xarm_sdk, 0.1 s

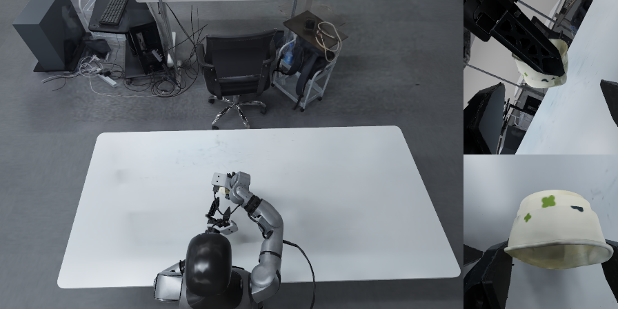R 379 -38 160, 28 25 -93, 94 -26 21, 67. L 311 -12 156, 95 -32 5, -12 -47 -87, 80. Camera -105 -48 1196, 53 0 -85, -1 -100 -1
right.set_servo_cartesian([378.9, -37.8, 160.3, 167.2, -17.9, 78.7])
right.set_gripper_position(712)
left.set_servo_cartesian([311.3, -12.1, 155.5, -86.9, -29.0, -110.4])
left.set_gripper_position(850)

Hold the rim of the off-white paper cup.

right.set_servo_cartesian([380.8, -37.9, 162.6, 166.8, -18.1, 78.6])
right.set_gripper_position(682)
left.set_servo_cartesian([312.6, -10.7, 157.4, -86.4, -28.8, -110.2])
